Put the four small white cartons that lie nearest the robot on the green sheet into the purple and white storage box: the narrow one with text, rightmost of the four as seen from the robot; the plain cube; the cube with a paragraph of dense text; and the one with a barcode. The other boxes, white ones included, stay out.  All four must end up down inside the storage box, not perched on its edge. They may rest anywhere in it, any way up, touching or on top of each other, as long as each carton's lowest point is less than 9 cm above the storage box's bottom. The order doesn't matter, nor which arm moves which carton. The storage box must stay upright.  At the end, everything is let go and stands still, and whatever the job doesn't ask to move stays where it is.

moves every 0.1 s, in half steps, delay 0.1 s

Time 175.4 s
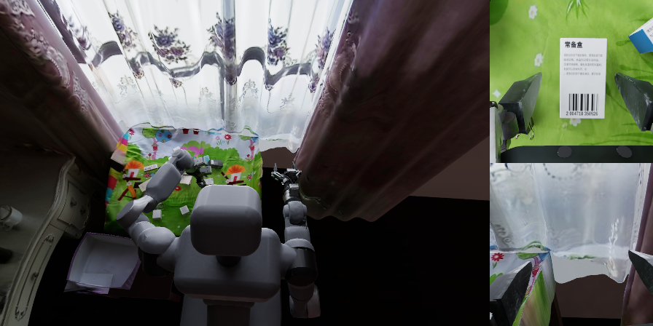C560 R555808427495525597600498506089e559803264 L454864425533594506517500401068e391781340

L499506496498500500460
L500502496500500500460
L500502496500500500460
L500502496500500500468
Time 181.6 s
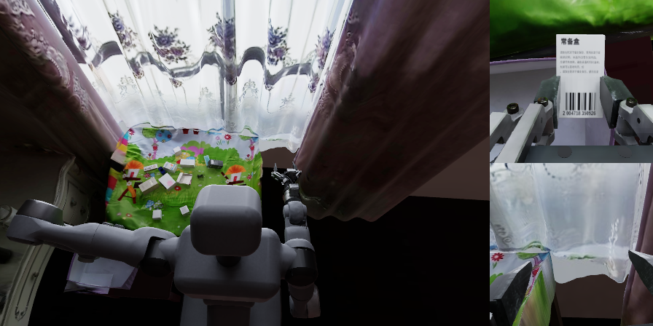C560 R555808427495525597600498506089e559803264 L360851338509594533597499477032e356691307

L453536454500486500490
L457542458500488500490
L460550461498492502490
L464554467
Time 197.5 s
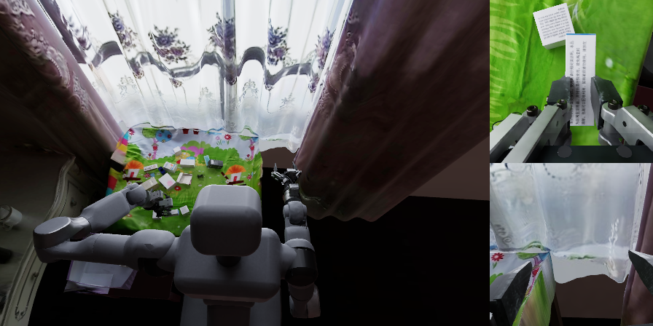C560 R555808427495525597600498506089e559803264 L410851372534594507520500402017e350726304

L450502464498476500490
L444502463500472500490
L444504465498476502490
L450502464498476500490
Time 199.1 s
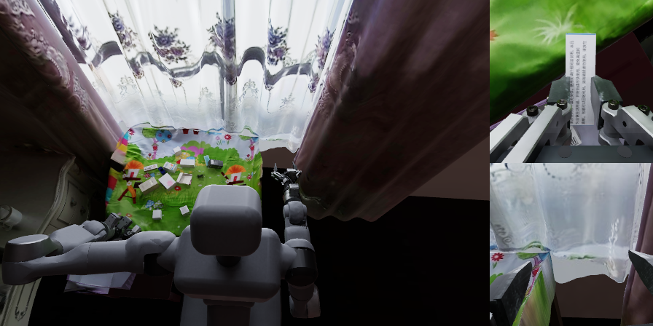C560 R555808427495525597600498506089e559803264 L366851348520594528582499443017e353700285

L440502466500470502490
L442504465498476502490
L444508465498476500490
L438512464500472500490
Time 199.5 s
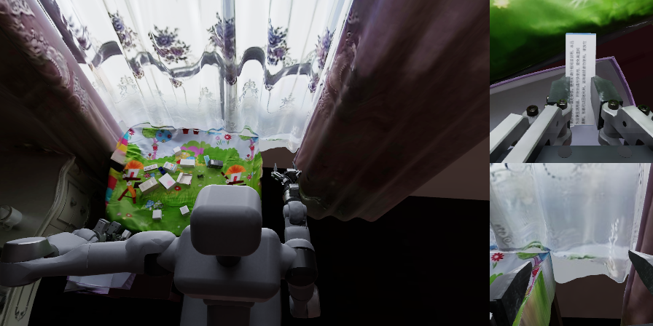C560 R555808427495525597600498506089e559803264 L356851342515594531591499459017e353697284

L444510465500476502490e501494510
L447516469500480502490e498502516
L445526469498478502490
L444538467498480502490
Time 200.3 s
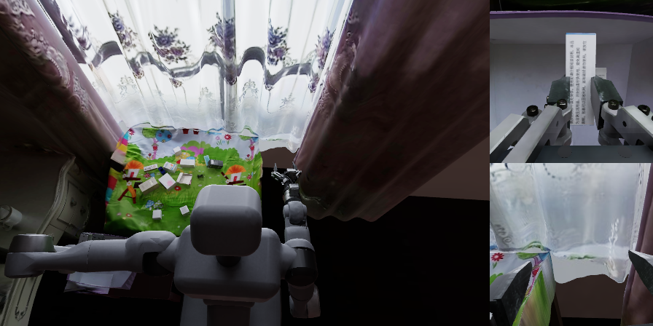C560 R555808427495525597600498506089e559803264 L335864332506594535599499486017e351706290

L470570478
L480548485
L485550488
L485562492
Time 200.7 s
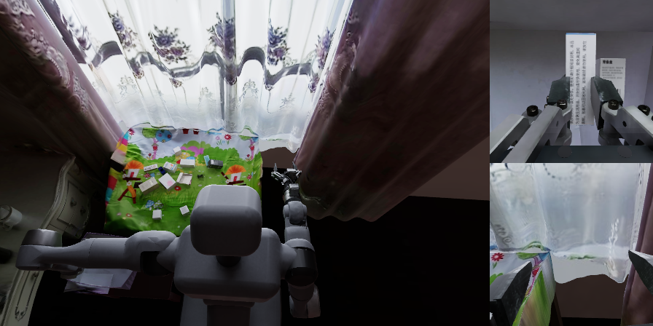C560 R555808427495525597600498506089e559803264 L332874329505594534599500486017e350716296

L493572491
L491564491
L489554493
L495548495
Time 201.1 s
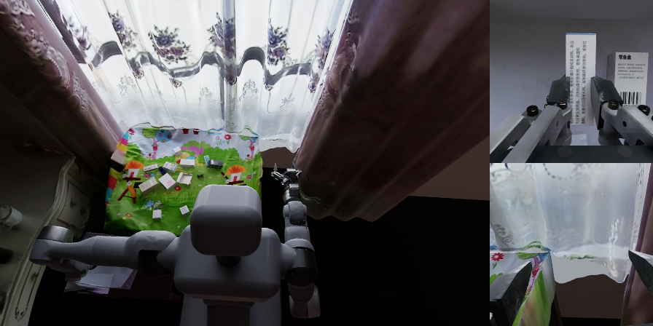C560 R555808427495525597600498506089e559803264 L331887329505594534599499487017e350727301

L495532495
L497526496
L497524496
L500524496
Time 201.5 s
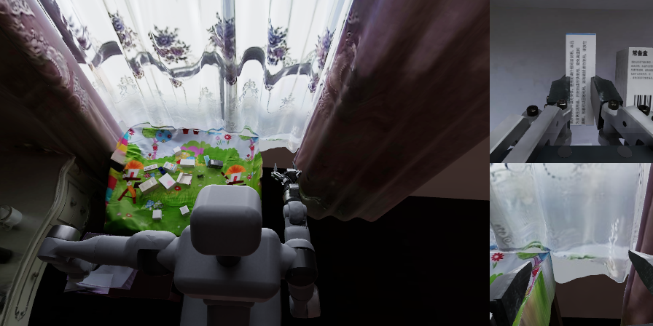C560 R555808427495525597600498506089e559803264 L330894328505594534599500486017e351735304

L500518496
L498516498
L500512498
L500512498e501512492
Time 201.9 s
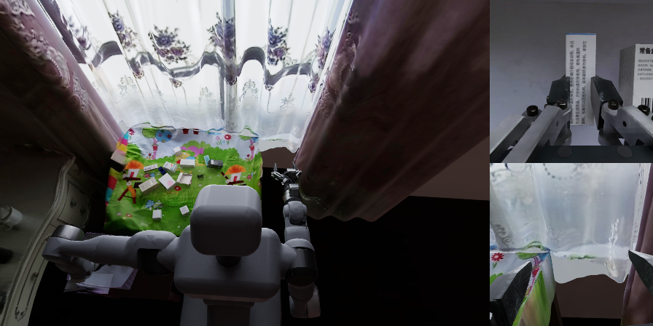C560 R555808427495525597600498506089e559803264 L330897328505594534599500486017e352738305

L500514498e501514492
L500514498
L502508498500502500523
L500502500500502500523
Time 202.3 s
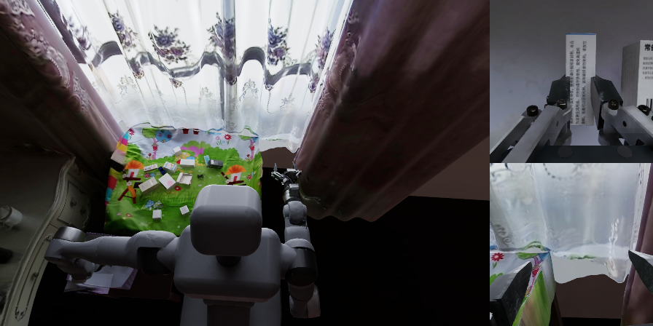C560 R555808427495525597600498506089e559803264 L330899328505594534599500486019e352741304

L500500500500500500520
L500500500500500500507
hold
hold
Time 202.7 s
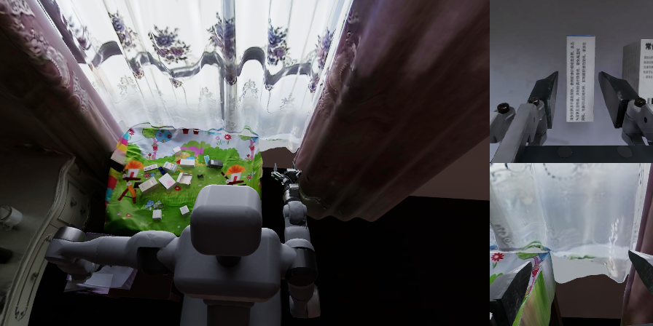C560 R555808427495525597600498506089e559803264 L330899328505594534599500486039e352740304

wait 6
L500484500
L500468500
L498442504
L503426506
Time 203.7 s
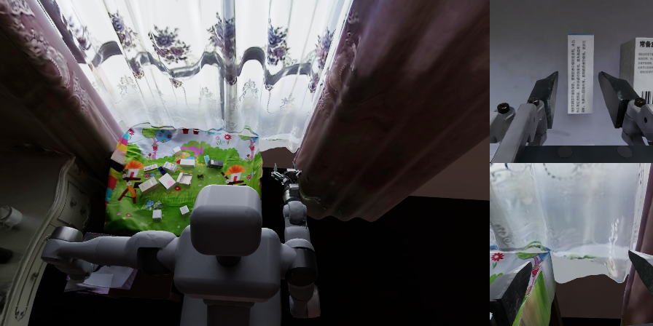C560 R555808427495525597600498506089e559803264 L330895327505594533599500485039e351735303

L509404509
L515392512
L524398519502500498531
L532410522502502498531
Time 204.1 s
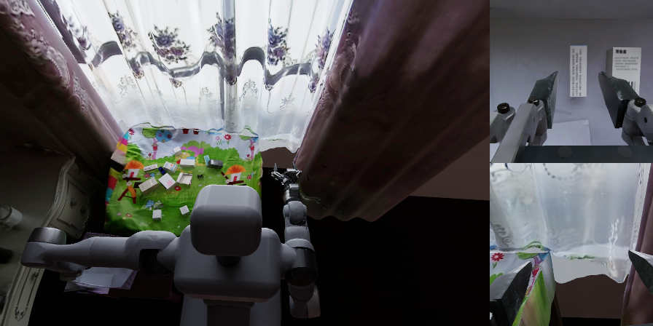C560 R555808427495525597600498506089e559803264 L330876327504594533599501485042e350717297

L543426527502506496523
L541436527502510498508
L546446532502514498500e511450491
L550450534502516498500e511456495
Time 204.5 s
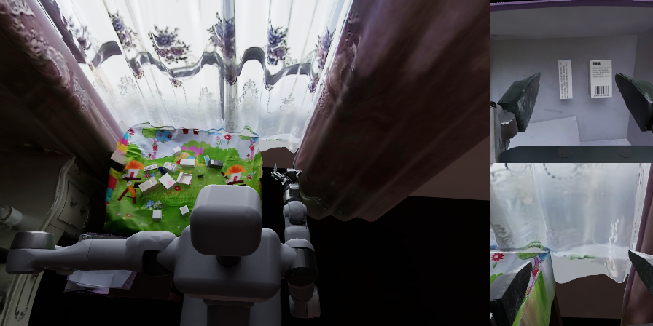C560 R555808427495525597600498506089e559803264 L336861331506594533598500480069e351703291

L557460531500518498500
L559466531500518498500
L564476538500518498500
L567482543502518498500
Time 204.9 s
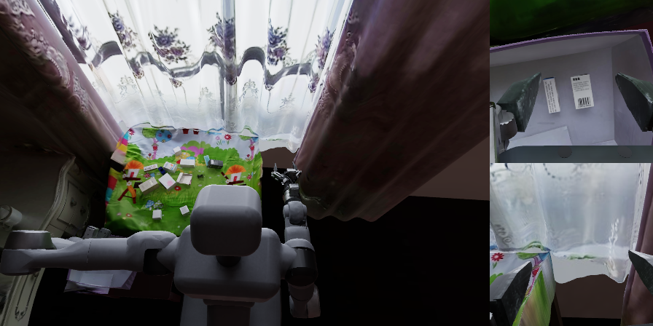C560 R555808427495525597600498506089e559803264 L348853337511594531594500466070e353696289

L558486537502514498500
L556490535502514498500
L558494539502516500500
L569496545502518498500
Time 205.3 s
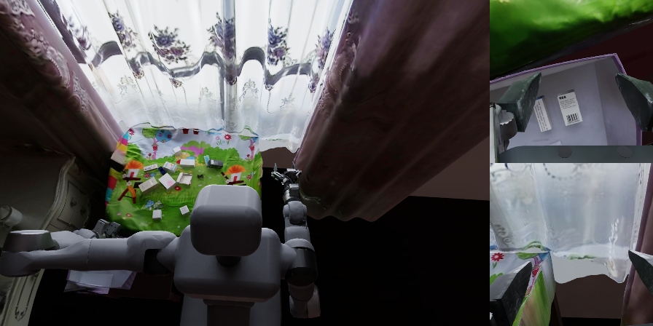C560 R555808427495525597600498506089e559803264 L357851343514594530590500457070e353695289

L554498533502514498500
L552498533502514498500
L558500535500516500500
L573498547502518498500
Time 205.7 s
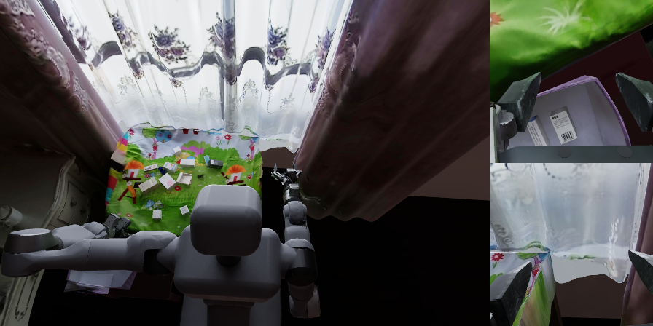C560 R555808427495525597600498506089e559803264 L368852349517594528585500448070e353698290

L554496535502512498500
L552496533502512498500
L558498537500516500500
L573498545500520498500
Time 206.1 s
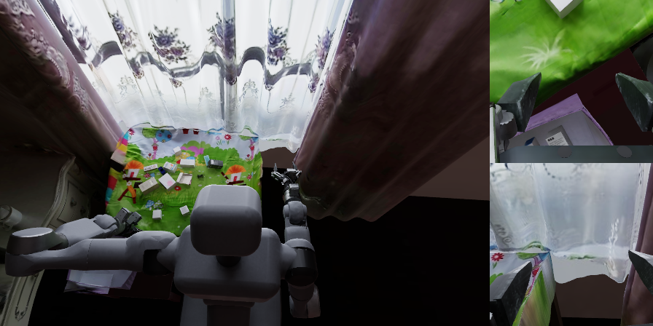C560 R555808427495525597600498506089e559803264 L378852355520594526579500439070e352702291

L552496535502514496500
L550496534502514498500
L556498535500516500500
L575496546502518496500
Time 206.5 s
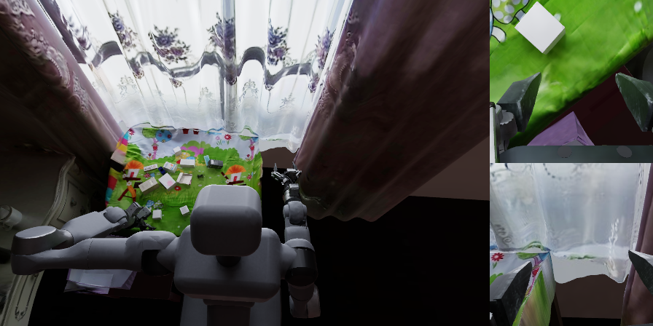C560 R555808427495525597600498506089e559803264 L389852361523595523572500430070e350708293

L552496533502514498500
L550498532502514498500
L558498537500516500500
L571498545502518498500
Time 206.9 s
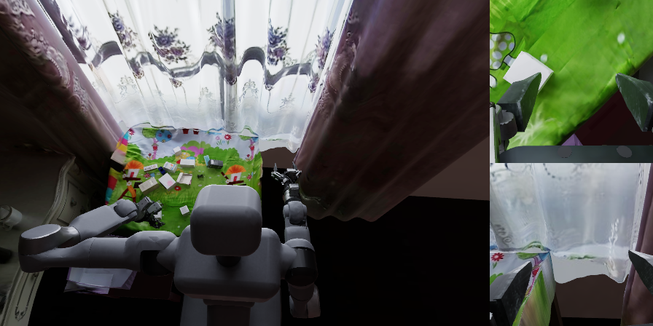C560 R555808427495525597600498506089e559803264 L400852367526594520564499423070e350716296

L552496537502512498500
L549498530500512498500
L554500535502516500500
L560500540502516498500
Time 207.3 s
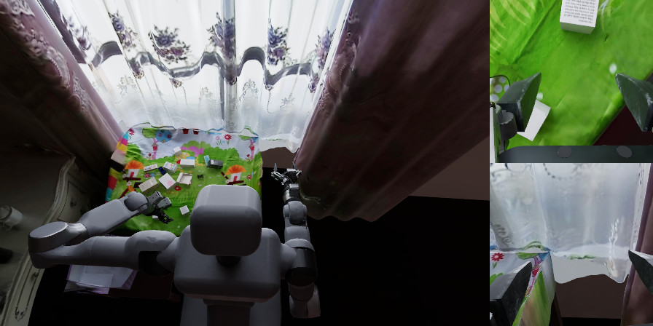C560 R555808427495525597600498506089e559803264 L412852374528594517554500416070e350726301

L543500529500510498500
L529502526
L527504524502504500500
L528502522e507534511
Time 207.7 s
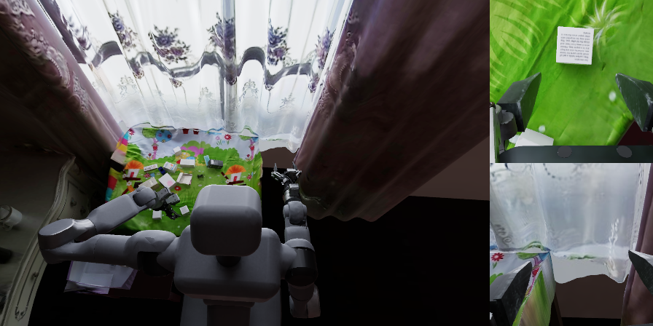C560 R555808427495525597600498506089e559803264 L419853378529594516549499413070e351733305

L522502517e505530507
L517504510500502498500
L513504506
L511504507
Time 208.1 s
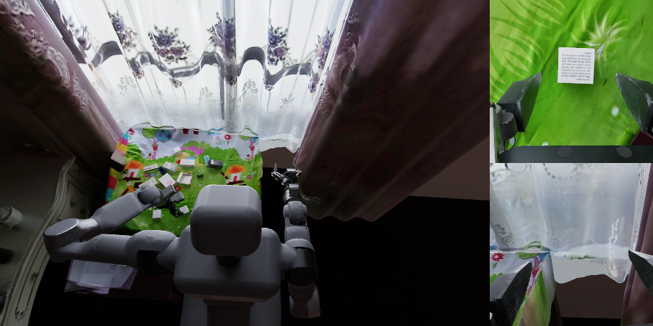C560 R555808427495525597600498506089e559803264 L423853381530594516548500412070e352738307

L511506509
L511508511
L509508509
L505504507
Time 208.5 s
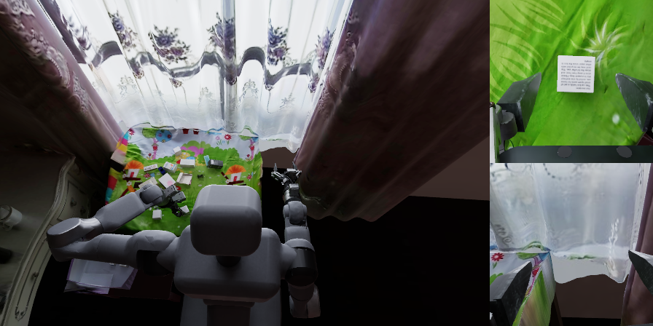C560 R555808427495525597600498506089e559803264 L425855382530594516547500412070e352740308

hold
hold
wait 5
L498508500
L498514500500502500500
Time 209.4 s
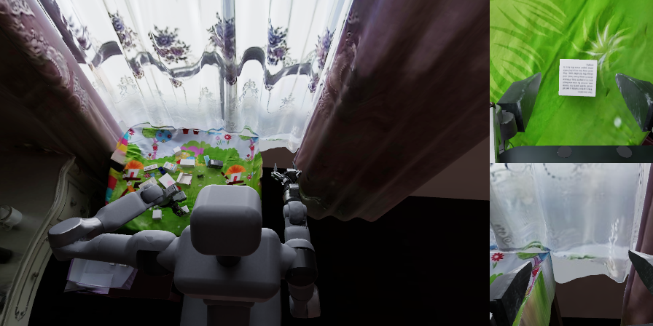C560 R555808427495525597600498506089e559803264 L425855383530594516547500412070e353741309

L498524498498504500500
L500530498
L500532500
L498532500
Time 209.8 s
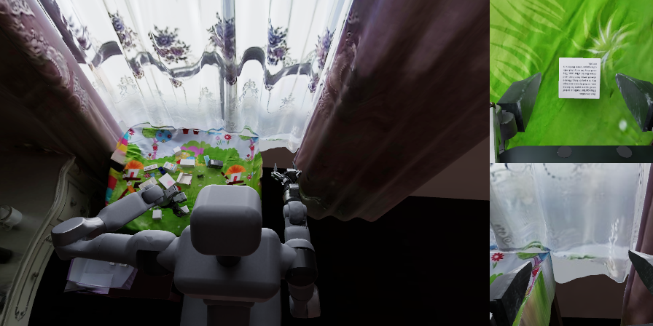C560 R555808427495525597600498506089e559803264 L425859383531594515546499411070e354744310

L499530496
L499526496
L499518496
L499514496
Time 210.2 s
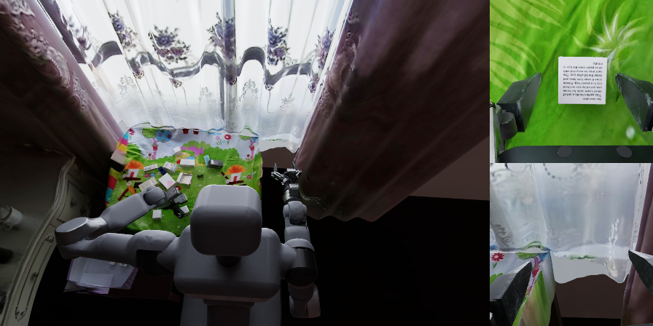C560 R555808427495525597600498506089e559803264 L425865383531594515546499411070e355747311

L500508498500502500460
L500504498500502500460e499494506
L500500498500500500460e499492506
L498498502502500500460
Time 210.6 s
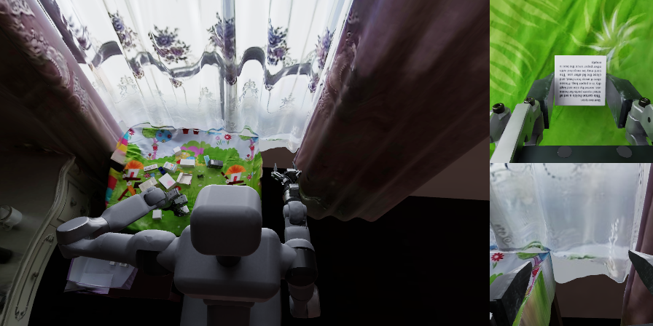C560 R555808427495525597600498506089e559803264 L425866383531594515545499411034e355747312

L500498500500500500467
L500500500500500500467
L500500500500500500467
L500484500
L500470500
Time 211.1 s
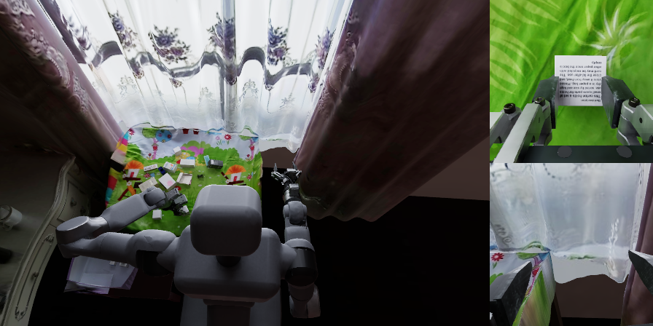C560 R555808427495525597600498506089e559803264 L425865382530594514545499411034e354745312

L500448502
L501436504
L503444504
L505460505
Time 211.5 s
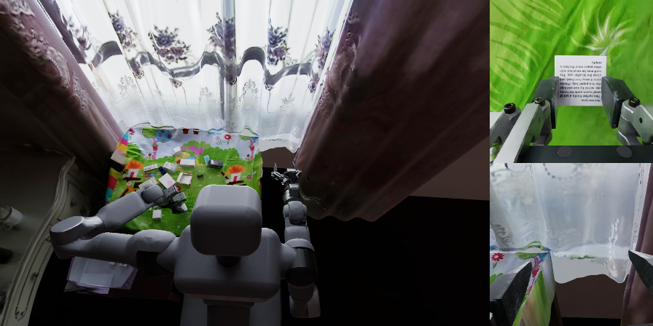C560 R555808427495525597600498506089e559803264 L425855383530594515545499411034e353741310

L504480500
L502490502
hold
hold
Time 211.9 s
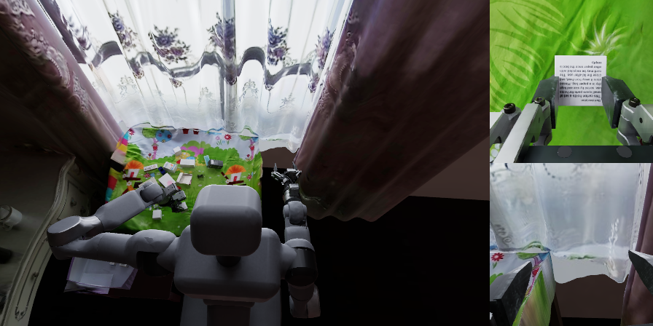C560 R555808427495525597600498506089e559803264 L425853383530594515545499411034e352739309

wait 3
L487492494
L475486491
L456488482500494500490
L447492473500492500490
L434498466500488502490
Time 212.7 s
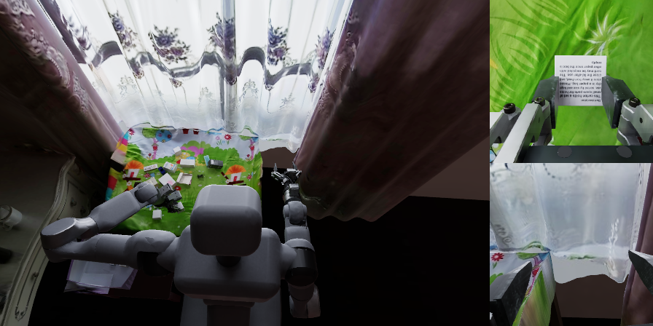C560 R555808427495525597600498506089e559803264 L419850381531594516547500412034e351733306

L434500464500484500490
L442502465498484500490
L440504466498484502490
L438504466498482500490
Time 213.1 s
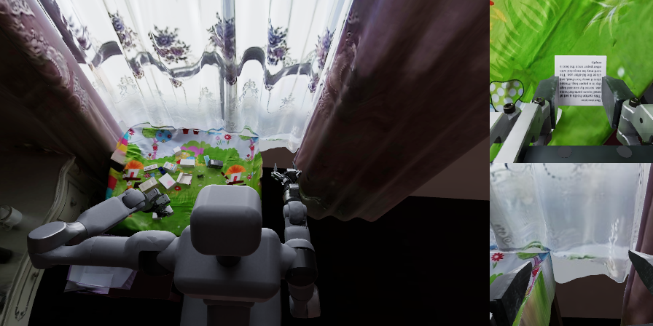C560 R555808427495525597600498506089e559803264 L405849375528594520558500418034e349721299

L428504461498482502490
L449506472498488502490
L451506472498488502490
L443504471500484500490
